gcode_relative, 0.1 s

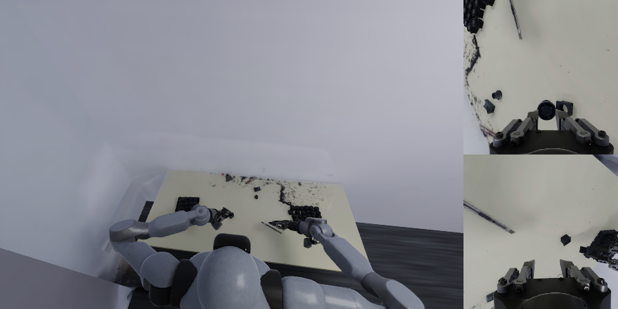R 384 -237 151, 32 70 -64, -45 71 54, 39. L 428 23 101, 40 -49 -77, -55 54 -63, 25. Camera -71 4 1266, 65 4 -76, 9 -99 3

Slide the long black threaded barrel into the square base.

T1 G91 G1 X0.1 Y-0.4 Z-0.4 A0.0 B0.0 C0.0 S40.3
T2 G91 G1 X4.6 Y0.1 Z-4.1 A4.0 B0.9 C0.1 S18.2
